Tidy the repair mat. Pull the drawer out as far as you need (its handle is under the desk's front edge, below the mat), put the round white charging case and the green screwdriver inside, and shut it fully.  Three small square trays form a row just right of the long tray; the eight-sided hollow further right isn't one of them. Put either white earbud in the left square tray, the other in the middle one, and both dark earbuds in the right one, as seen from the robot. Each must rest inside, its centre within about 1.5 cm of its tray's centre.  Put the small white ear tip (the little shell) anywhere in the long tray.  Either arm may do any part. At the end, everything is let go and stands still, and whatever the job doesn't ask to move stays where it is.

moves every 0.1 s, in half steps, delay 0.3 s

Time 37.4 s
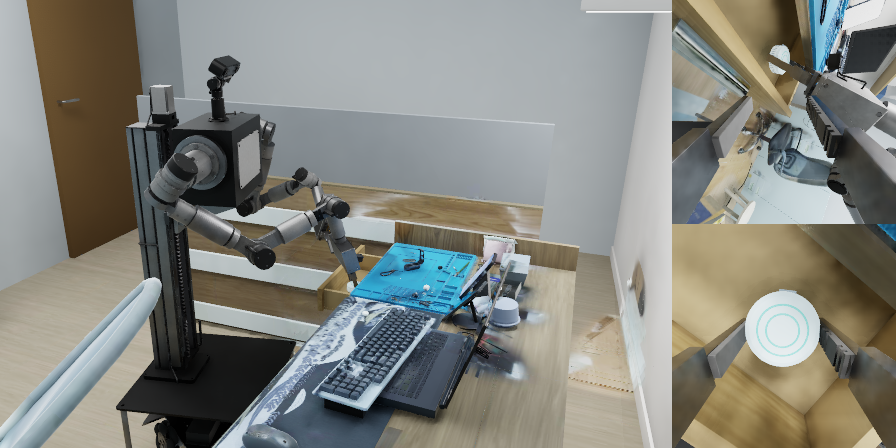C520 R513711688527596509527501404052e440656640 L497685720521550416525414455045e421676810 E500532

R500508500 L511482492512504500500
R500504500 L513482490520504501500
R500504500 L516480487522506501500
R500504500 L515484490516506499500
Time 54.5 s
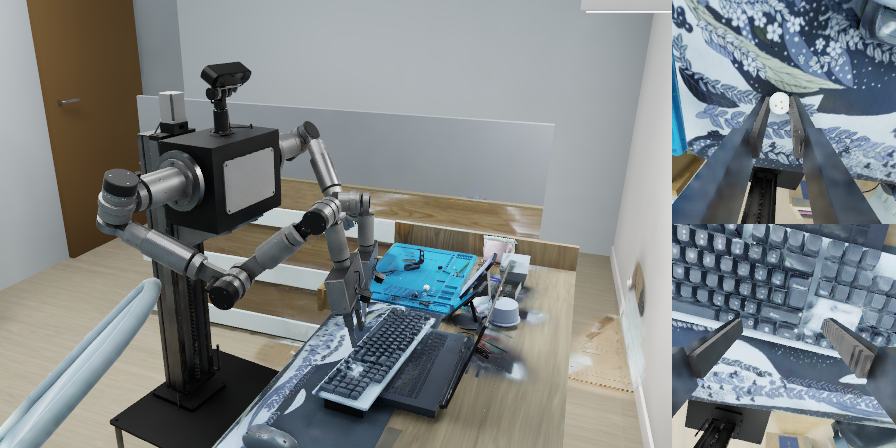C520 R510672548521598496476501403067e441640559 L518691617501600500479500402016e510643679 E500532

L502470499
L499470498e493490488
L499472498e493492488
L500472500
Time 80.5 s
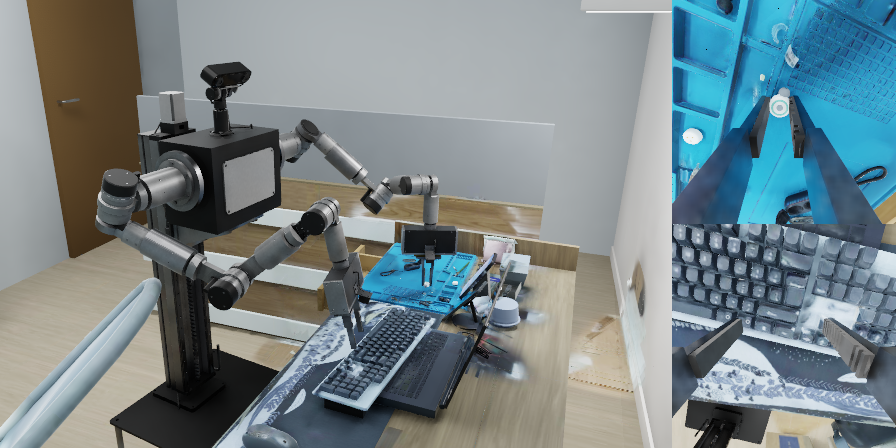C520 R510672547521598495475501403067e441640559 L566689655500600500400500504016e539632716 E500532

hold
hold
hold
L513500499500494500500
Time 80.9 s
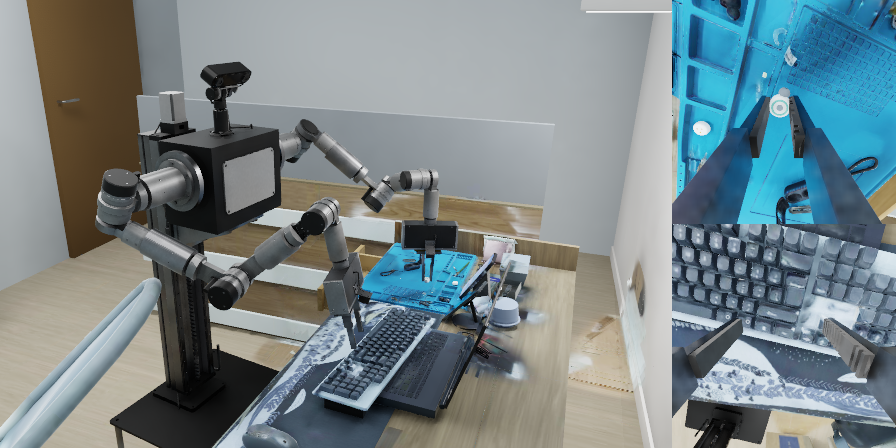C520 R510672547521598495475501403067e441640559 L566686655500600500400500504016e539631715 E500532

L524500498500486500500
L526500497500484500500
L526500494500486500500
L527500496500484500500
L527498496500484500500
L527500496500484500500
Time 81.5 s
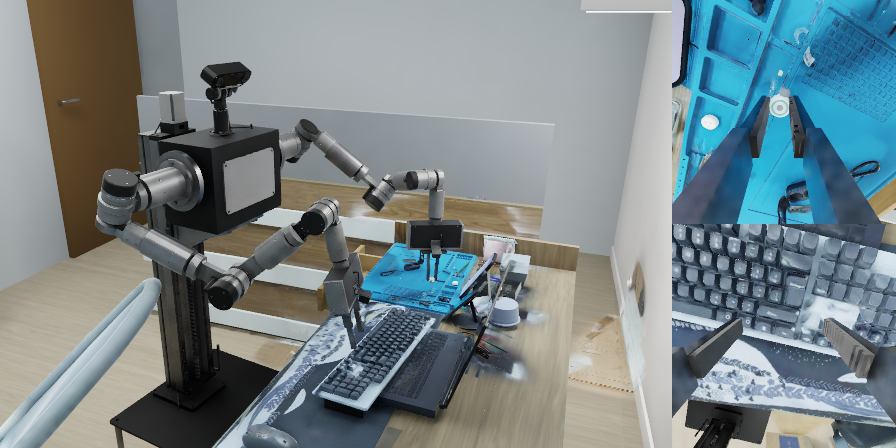C520 R510672547521598495475501403067e441640559 L571686655500600500400500493016e540629714 E500532

L518500494500492500500
L519500496500492500500
L524500498500486500500
L528500496500482500500
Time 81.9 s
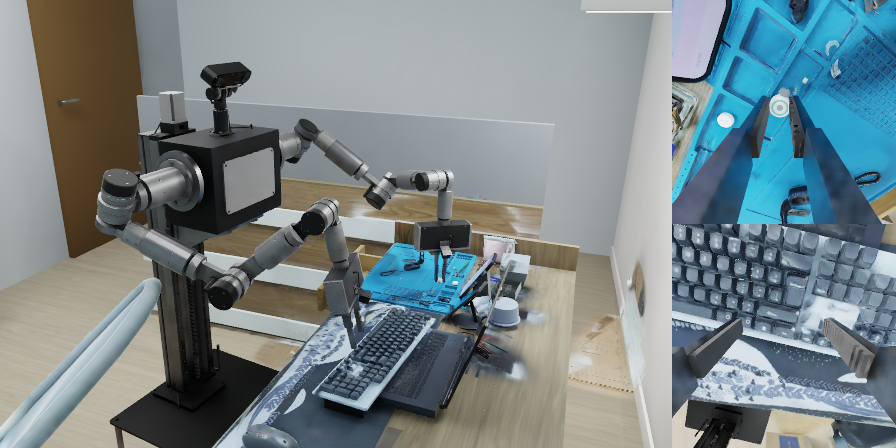C520 R510672547521598495475501403067e441640559 L576687655500600500401500483016e540626711 E500532

L526500494500484500500
L518510494499490498500
L510520497
L507522500
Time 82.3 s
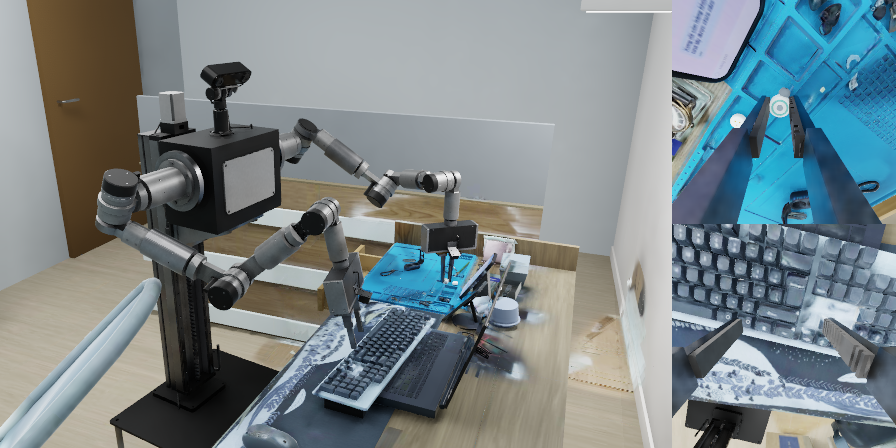C520 R510672547521598495475501403067e441640559 L581687654499600501404500472016e540624708 E500532

L504516500500498500500
L502512499
L500510500
L498506501500500500514
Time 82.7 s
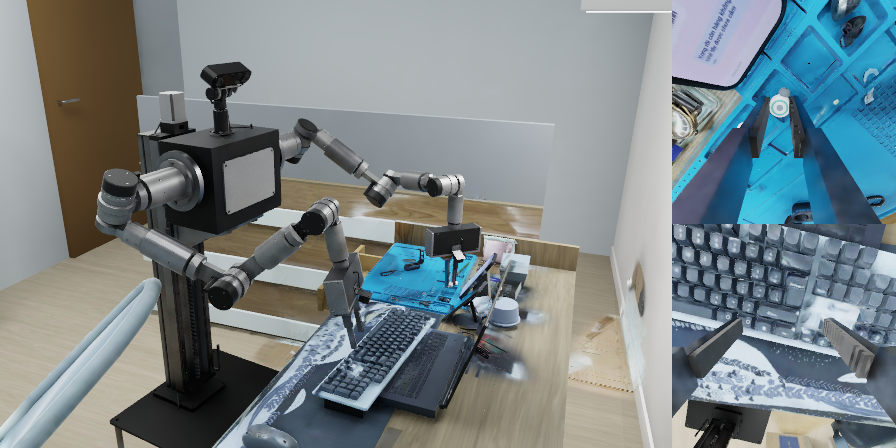C520 R510672547521598496475501403067e441640559 L583690653500600500405500469016e540624707 E500532

L500502500500500500508
hold
hold
hold
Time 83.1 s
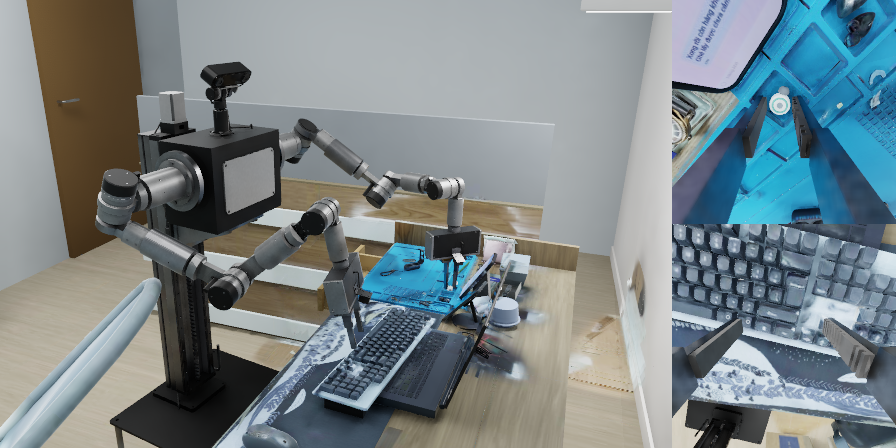C520 R510672547521598496475501403067e441640559 L583692653500600500405500469026e540625707 E500532

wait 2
L500486500
L500474500
L500470500
L500482500
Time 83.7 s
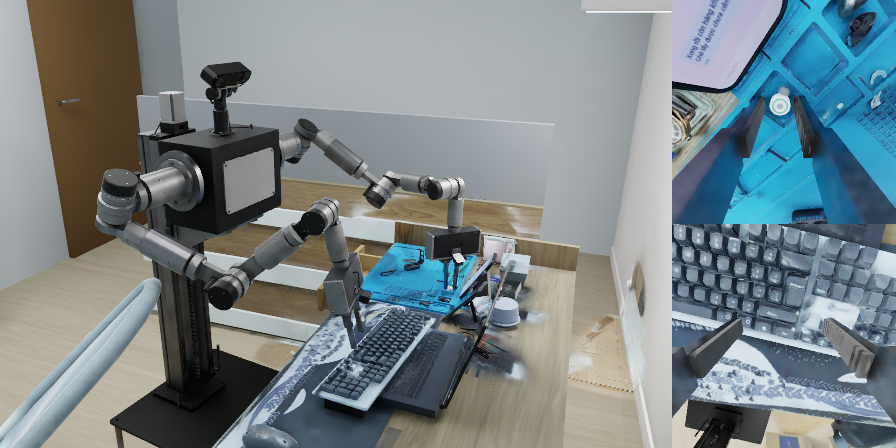C520 R510672547521598496475501403067e441640559 L583692654500600500405500469024e540624707 E500532

L500482500
L500474500
L500474500
L500486500e497500490
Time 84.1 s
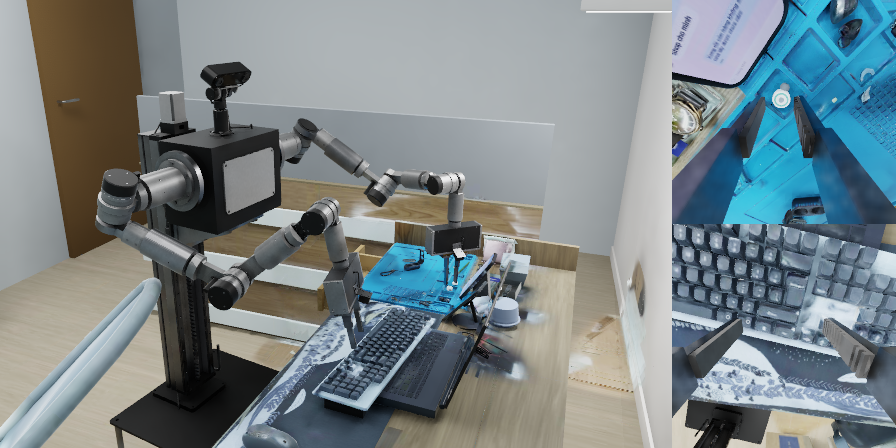C520 R510672547521598496475501403067e441640559 L583687653500600500405500469024e541623707 E500532

L499496498e495504491
hold
hold
hold
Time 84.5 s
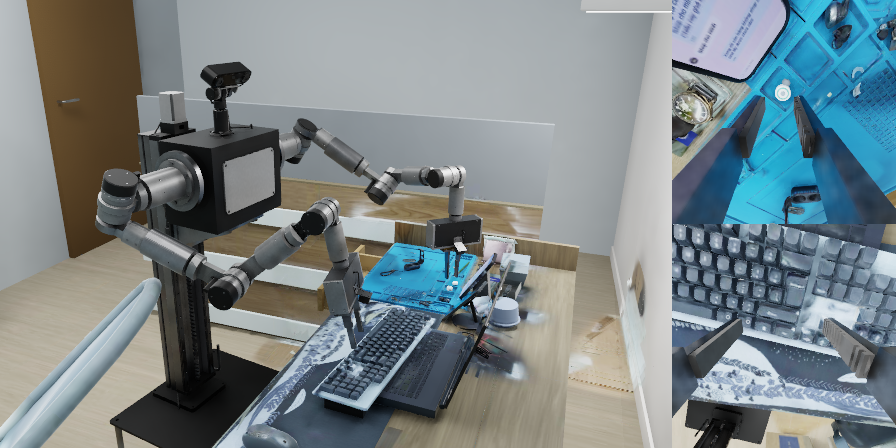C520 R510672547521598496475501403067e441640559 L584683654501600500405501468024e541622706 E500532

L488502479498510501500e497500490
L452508426490536503500e488508472
L406510370481566504500e477518456
L367508339474584503500e468524445
L349502340471584503500e464524442
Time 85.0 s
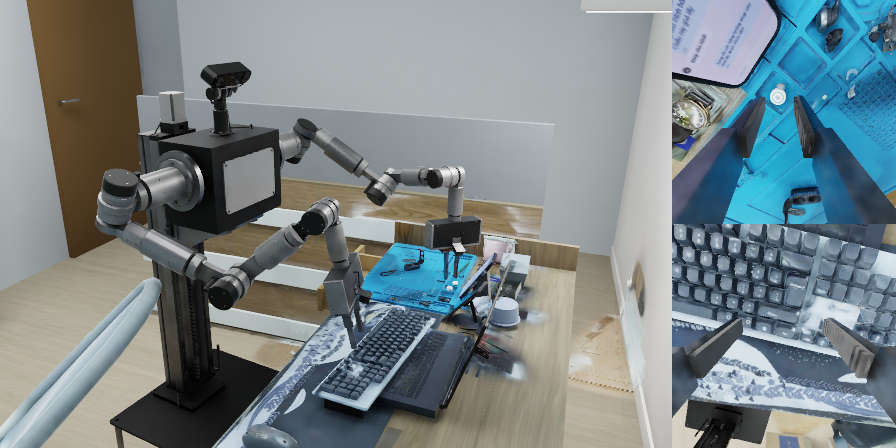C520 R510672547521598496475501403067e441640559 L580684647499600497402499480024e539623703 E500532

L361494368476572502500e465518448
L406494418485546502500e477510465
L461496469494518501500e490504487
L493500495
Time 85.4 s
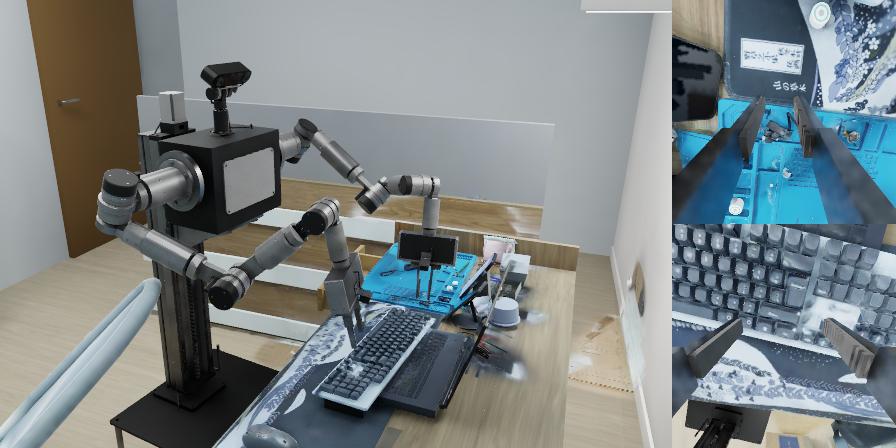C520 R510672548521598496475501403067e441640559 L550684616491598481408499539024e534627694 E500532

hold
hold
hold
hold
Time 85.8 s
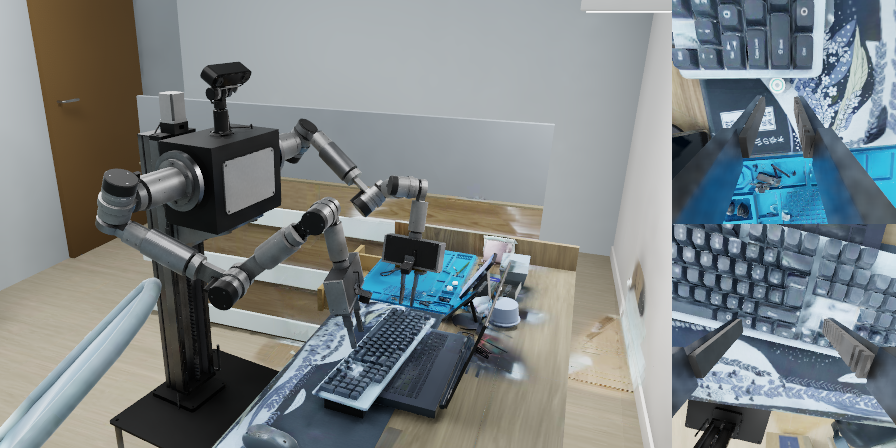C520 R510672547521598496475501403067e441640559 L545683610488597478412500547024e531627690 E500532

L499508498500500500514
L498516497500500500514
L498518497500500500506
L498516497
L498514497
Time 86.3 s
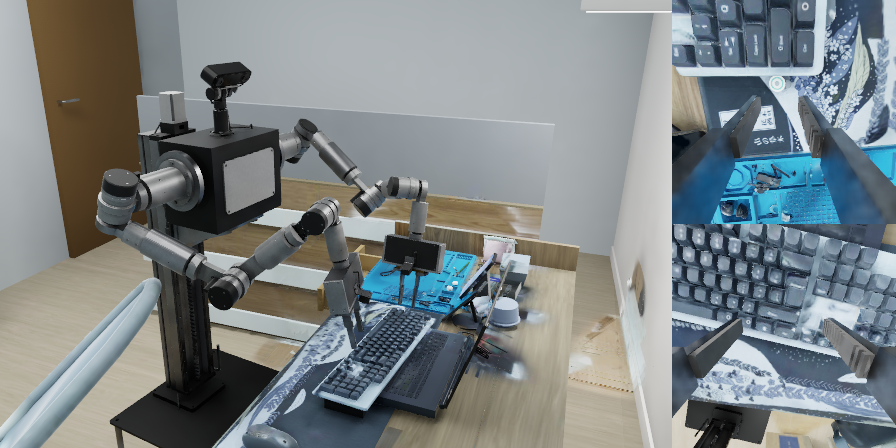C520 R510672547521598496475501403067e441640559 L545685610488597479412500547038e531628690 E500532

L496512498
L496510498
L498510497
L498510497
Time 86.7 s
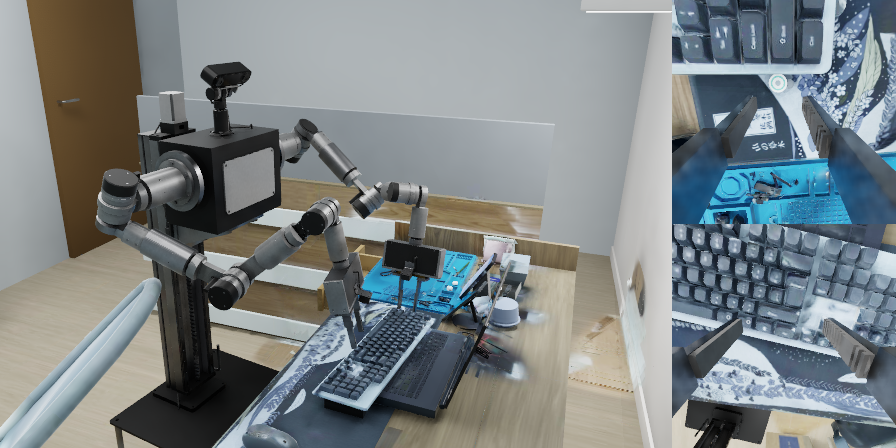C520 R510672547521598496475501403067e441640559 L545688610489597479412500547038e530629690 E500532

L498508497
L499506498
L498506497
L498508497
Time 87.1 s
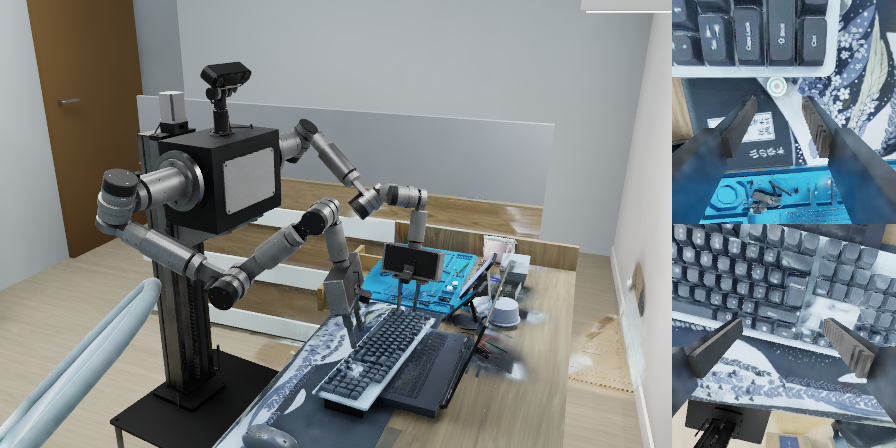C520 R510672547521598496475501403067e441640559 L545690609489597479412500547038e530630690 E500532

L498508497
L499508498
L499508498
L498506497
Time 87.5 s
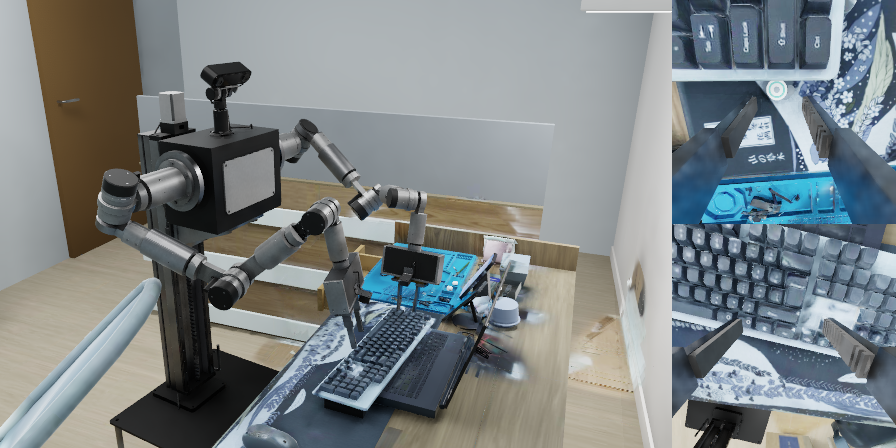C520 R510672547521598496475501403067e441640559 L544692609489597479412500547038e529630689 E500532

L498506497
L498506497
L499506498
hold
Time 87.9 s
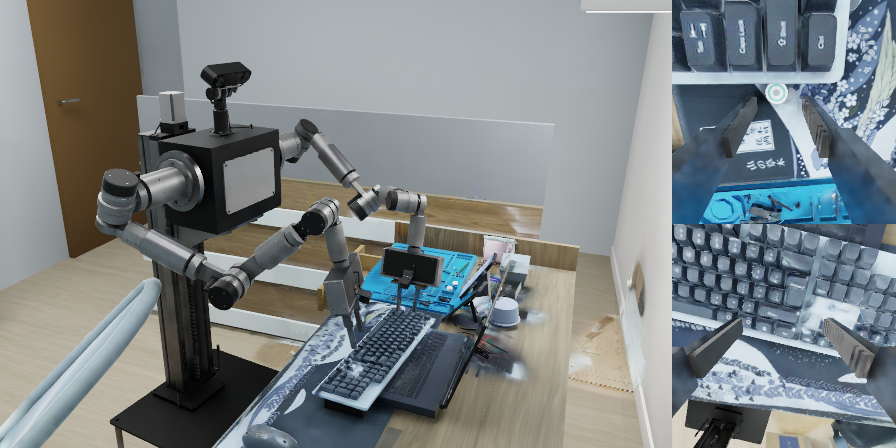C520 R510672547521598496475501403067e441640559 L544693608489597479412500547038e529631689 E500532

hold
hold
hold
L498498497
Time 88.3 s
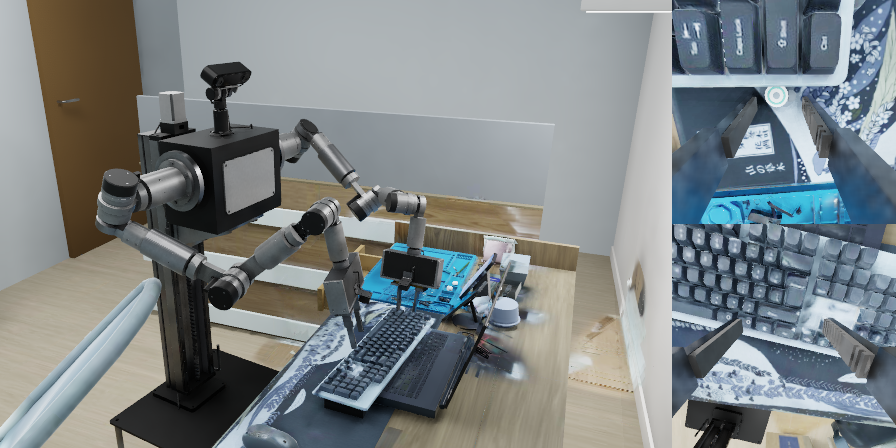C520 R510672547521598496475501403067e441640559 L544694608489597479412500547038e528631689 E500532

L496498493
L496498493
L496500498
hold
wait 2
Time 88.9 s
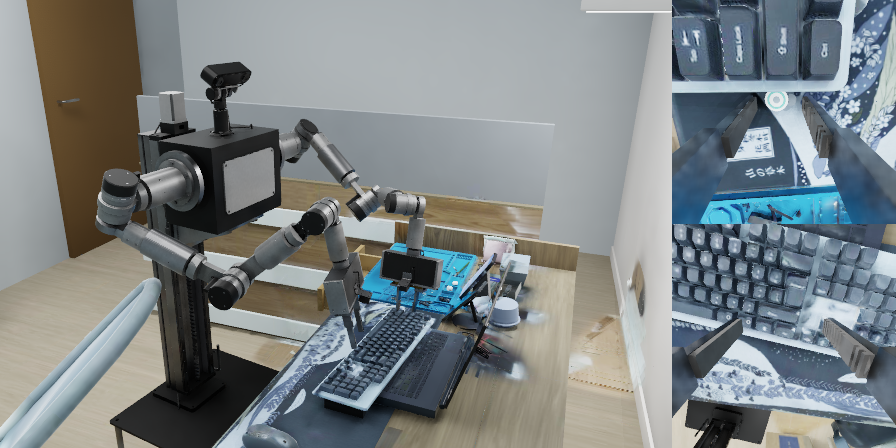C520 R510672547521598496475501403067e441640559 L543694607489597479412500547038e528631688 E500532

L502498499500498500495
L500498500500498500495
L500500500500500500489
L500500500500500500489
L500500500500500500489
L500500500500500500489
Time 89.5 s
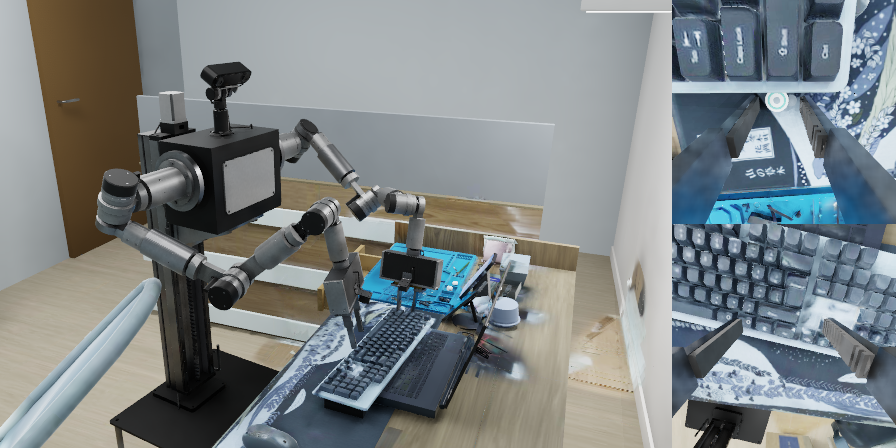C520 R510672547521598496475501403067e441640559 L544694607489597479411500546029e528631688 E500532

L500500500500500500489
L500498500500500500495
L500498500500500500495
L505494509500500500495
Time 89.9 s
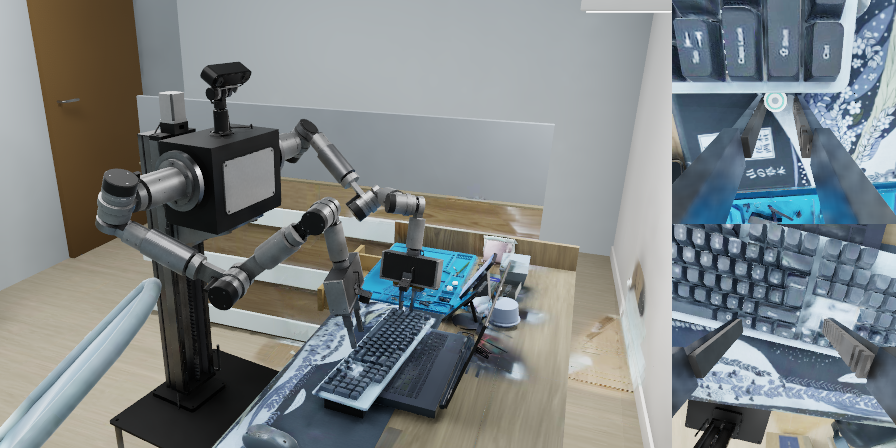C520 R510672547521598496475501403067e441640559 L544694607489597479411500546022e528631688 E500532

L510486517500500500505
L508490514
L505486509
L506478510
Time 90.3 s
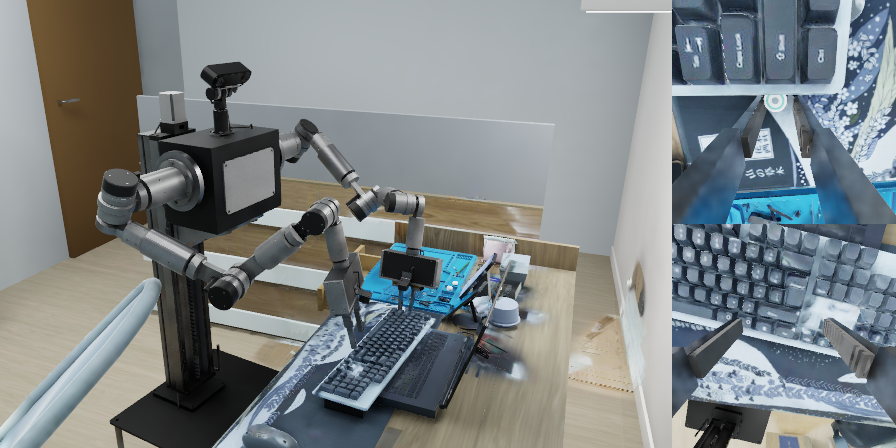C520 R510672547521598496475501403067e441640559 L543693608489597479412500547022e528631689 E500532

L507474512
L504484507
L503484505
L505476509
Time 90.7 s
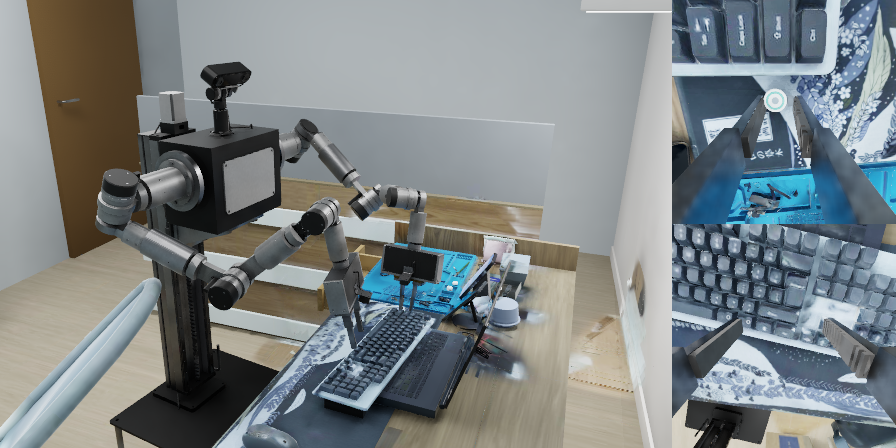C520 R510672547521598496475501403067e441640559 L545690611489597479412500547022e530630690 E500532

L504482507
L501494502
hold
hold
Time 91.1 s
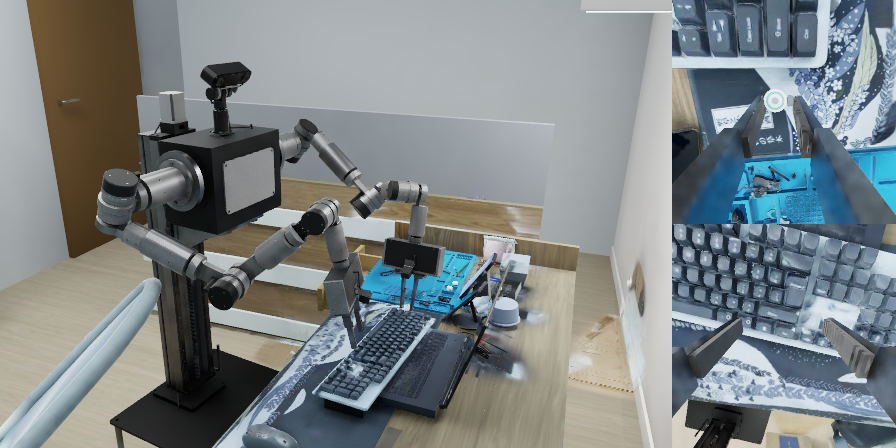C520 R510672547521598496475501403067e441640559 L545686612489597479412500547022e531629691 E500532

hold
L510498506500494500500e501502506
L536500526501478502500e507508519
L565502552503458501500e510516538
L588502576504442500500e513522550
L598500593504434500500e513524557
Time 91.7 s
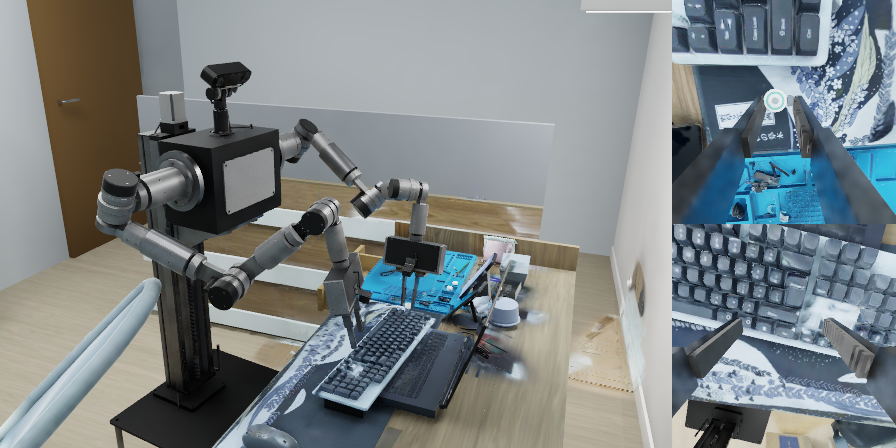C520 R510672547521598496475501403067e441640559 L548685613490597478409500541022e532630694 E500532

L600500604503432501500e510522561
L590498603502438499500e508520558
L571496586502450496500e506514545
L543498554502470499500e503508529
